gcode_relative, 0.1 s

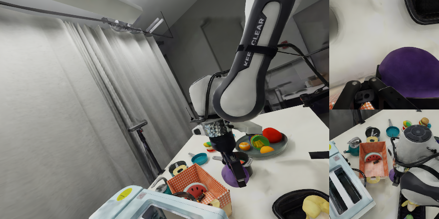R 530 58 136, 5 2 -100, -53 85 -1, 76. Camera 343 449 469, 66 -75 -6, -69 -58 -44

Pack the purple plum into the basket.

G91 G1 X14.0 Y0.9 Z1.4 A0.4 B0.0 C0.7 S35.4
